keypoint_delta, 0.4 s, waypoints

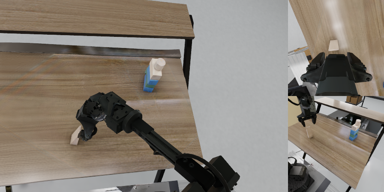R 44 672 235, -18 98 1, 16 1 99, 51. Camera 797, 25 86 44, 96 -28 0

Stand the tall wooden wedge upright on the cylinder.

R494511493502501494488499504
